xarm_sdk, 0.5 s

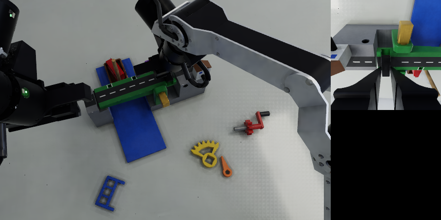R 447 -79 118, 34 6 -94, -16 99 1, 16. L 315 124 247, 21 -25 -95, 9 97 -23, 37. Camera 109 2 636, 41 -9 -91, -22 -98 0
right.set_servo_cartesian([446.9, -78.5, 118.3, 179.6, 20.1, -170.7])
right.set_gripper_position(152)
left.set_servo_cartesian([314.7, 124.0, 247.0, -166.1, 12.9, 177.7])
left.set_gripper_position(358)

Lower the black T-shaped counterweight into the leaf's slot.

right.set_servo_cartesian([447.7, -79.4, 106.8, 179.7, 19.9, -170.3])
right.set_gripper_position(0)
left.set_servo_cartesian([315.0, 124.0, 247.2, -166.1, 13.0, 177.7])
left.set_gripper_position(365)
